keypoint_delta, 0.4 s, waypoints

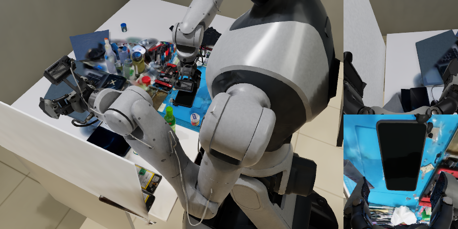R 62 801 796, 2 100 -4, -96 3 27, 98. L -308 529 504, -85 23 47, 48 0 88, 121. Camera 868, 0 78 62, 100 0 0

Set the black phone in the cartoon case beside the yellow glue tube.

R506537508493499510512499507 L500500500500500500500500500
